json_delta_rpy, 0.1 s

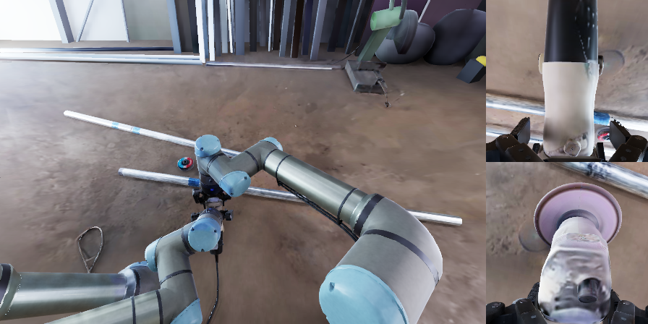R 402 159 232, -3 3 -100, 12 -99 -4, 68. L 375 160 219, 63 3 -78, -4 100 0, 88. Camera -41 66 971, 67 -3 -74, -4 -100 0

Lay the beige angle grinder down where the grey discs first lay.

{"right": {"grip": 0.32}, "left": {"position": {"x": 2.5, "y": 0.2, "z": -2.5}}}
